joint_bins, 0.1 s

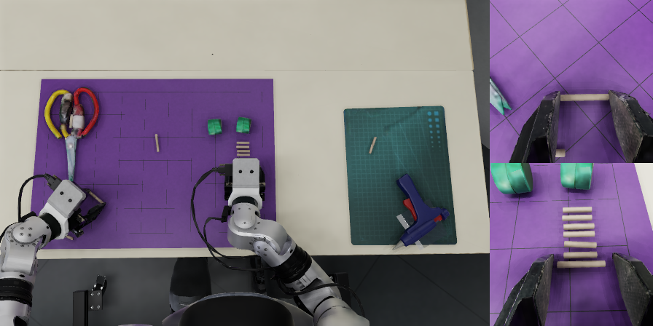R joints -22 -3 36 -12 48 41 -65, 294 -17 14, 76 -2 -64, -1 -100 1, 44. L joints 5 81 -17 9 -49 4 -41, 231 289 14, 49 -42 -76, -64 -77 1, 36. Camera 149 1 864, 18 -2 -98, -1 -100 2

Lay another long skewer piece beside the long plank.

127 129 125 124 132 133 124 131 132 133 131 124 123 129 129 73
